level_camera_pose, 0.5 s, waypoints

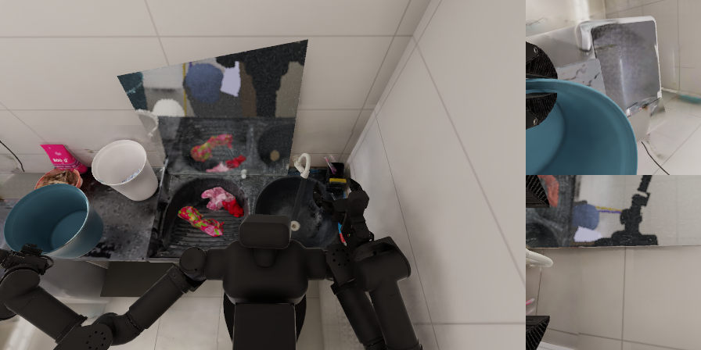R 234 805 439, -13 27 95, 99 0 14, 105. L -871 973 233, -67 66 33, 31 -15 94, 14. Camera 1275, 0 87 50, 100 0 0
R559701360487527595599500514105 L282743308433566533531485594014

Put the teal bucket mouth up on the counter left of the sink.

L274760314431567529525484596000
